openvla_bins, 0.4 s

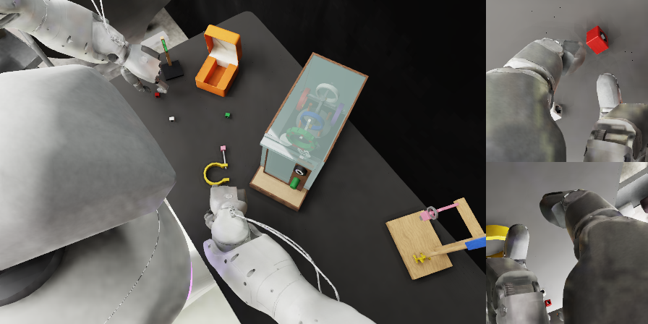R -80 116 915, -24 27 93, -36 87 -35, 19, tips -46 -78 193, -43 -103 192, -23 -75 100, -5 -78 94, 15 -85 83. L -274 -221 1068, -1 32 95, 100 -8 4, 20, tips -40 83 194, -39 109 193, -17 76 102, 2 79 96, 21 80 84. Camera 948, 0 -37 -93

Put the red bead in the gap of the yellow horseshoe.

128 128 128 128 128 128 57 128 128 128 128 128 128 128 128 128 128 128 128 128 128 128 130 135 145 128 130 132 60 128 128 128 128 128 128 128 128 128 128 128 128 128 128 128
